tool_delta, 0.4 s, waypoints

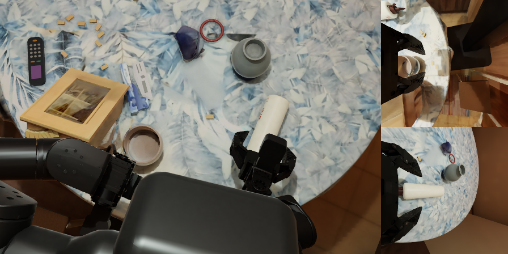R 193 1091 170, 27 71 65, 92 0 -38, 95. L -149 1082 50, 0 100 0, -92 0 39, 60. Camera 1170, 0 98 18, 100 0 0

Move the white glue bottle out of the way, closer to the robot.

R480498551501500500493 L500500500500500500499
